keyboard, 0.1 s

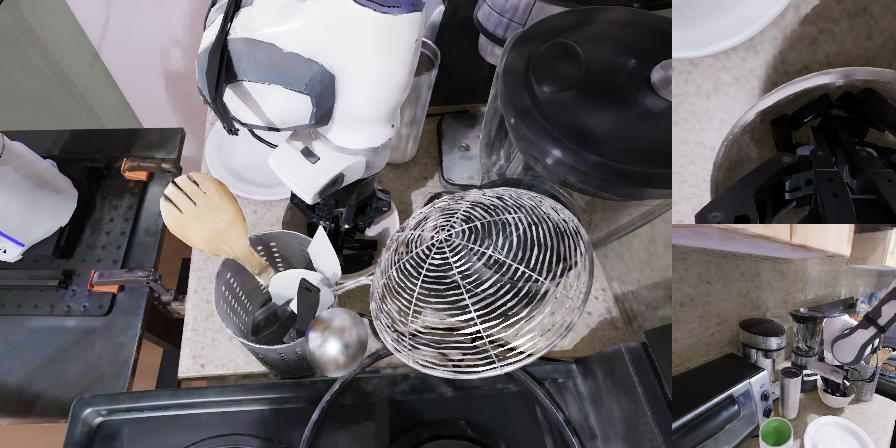R -3 508 271, -9 100 -4, 100 9 -3, 12. Camera 546, 0 88 48, 100 1 0

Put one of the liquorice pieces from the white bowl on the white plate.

> r11 w1 x12
